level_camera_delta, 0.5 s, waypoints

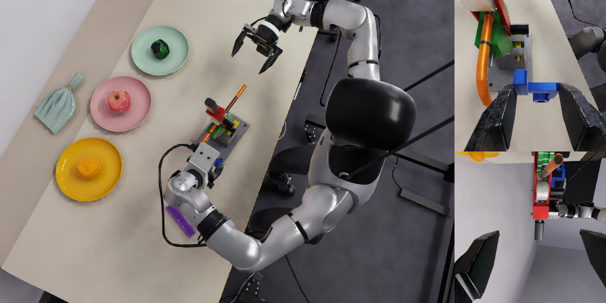R 54 756 477, -56 22 -80, 82 2 -57, 80. L -30 823 232, 44 66 61, 81 -1 -58, 38. Camera 972, 0 96 30, 100 0 0

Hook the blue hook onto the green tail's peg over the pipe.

R500500500500500500501 L492487525508499494462
